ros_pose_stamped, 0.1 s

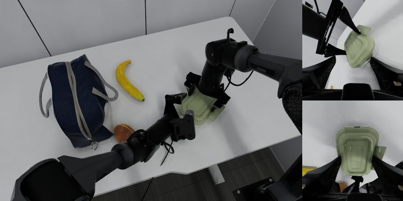R 327 -275 63, -1 2 -100, -85 -53 0, 84. L 312 -207 56, 50 -78 -38, -60 1 -80, 100. Camera 30 -6 671, 49 -15 -86, -29 -96 0
right_pose: {position: {x: 0.3274, y: -0.2754, z: 0.0633}, orientation: {x: -0.873, y: 0.487, z: 0.008, w: 0.005}}
right_gripper: {position: 0.0843}
left_pose: {position: {x: 0.3116, y: -0.2067, z: 0.0561}, orientation: {x: -0.429, y: 0.710, z: -0.558, w: 0.012}}
left_gripper: {position: 0.0998}

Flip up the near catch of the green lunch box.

right_pose: {position: {x: 0.3147, y: -0.2799, z: 0.0461}, orientation: {x: -0.877, y: 0.479, z: 0.028, w: -0.015}}
right_gripper: {position: 0.0797}
left_pose: {position: {x: 0.3184, y: -0.2085, z: 0.0906}, orientation: {x: -0.407, y: 0.666, z: -0.625, w: 0.016}}
